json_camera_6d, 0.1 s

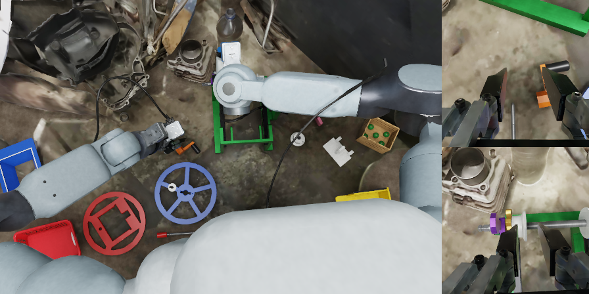R 20 -210 1035, -3 -27 96, 100 -6 2, 21. L -125 -42 1125, 40 -17 90, 48 88 -5, 35. Camera 1194, 0 -22 -98
{"right": {"position": [0.020, -0.210, 1.035], "rotation": [-0.053, -0.961, -0.271, 0.998, -0.060, 0.017], "gripper": 0.021}, "left": {"position": [-0.125, -0.042, 1.125], "rotation": [0.780, -0.450, -0.435, 0.477, 0.877, -0.051], "gripper": 0.035}}

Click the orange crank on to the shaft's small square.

{"right": {"position": [0.020, -0.209, 1.035], "rotation": [-0.053, -0.961, -0.270, 0.998, -0.060, 0.017], "gripper": 0.022}, "left": {"position": [-0.126, -0.030, 1.131], "rotation": [0.767, -0.498, -0.406, 0.513, 0.855, -0.080], "gripper": 0.034}}
